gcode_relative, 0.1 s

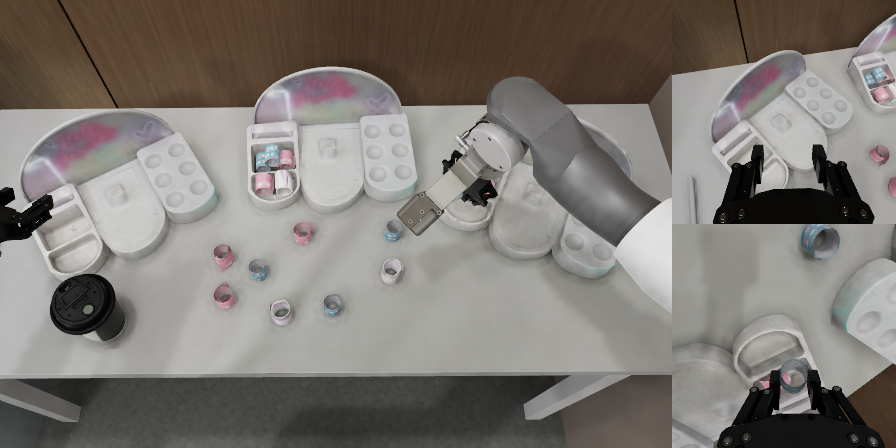R 571 -215 88, 29 2 -96, 71 66 23, 25. L 479 368 230, 81 -17 -56, -21 -98 -1, 46. Camera 122 -23 833, 46 0 -89, -1 -100 -1

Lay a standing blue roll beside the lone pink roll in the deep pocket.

T1 G91 G1 X11.5 Y-4.3 Z-0.7 A-6.3 B-2.7 C4.7 S14.0
T2 G91 G1 X0.0 Y0.0 Z0.0 A0.0 B0.0 C0.0 S45.5
